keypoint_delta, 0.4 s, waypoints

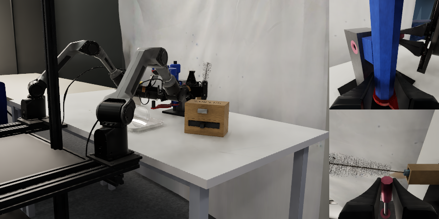R 156 217 1542, 50 1 86, -1 100 0, 18. L 42 262 1577, 98 16 9, 9 0 -100, 32. Camera 349, 0 20 98, 100 0 0

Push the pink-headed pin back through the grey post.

R497500503499517500500482500 L500500500497500532502500468
